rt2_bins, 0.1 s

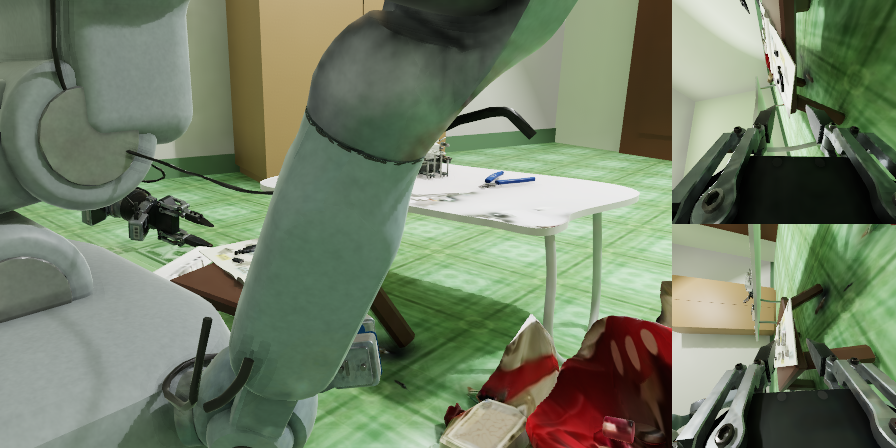R 172 -180 -80, 78 59 -20, -6 -25 -97, 46. L 276 242 -85, 35 -91 -22, 4 25 -97, 43. Camera -288 -665 232, 68 68 -28, 70 -71 -1

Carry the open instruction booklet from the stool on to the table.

0 129 130 128 128 128 128 144 128 127 128 128 128 127 145
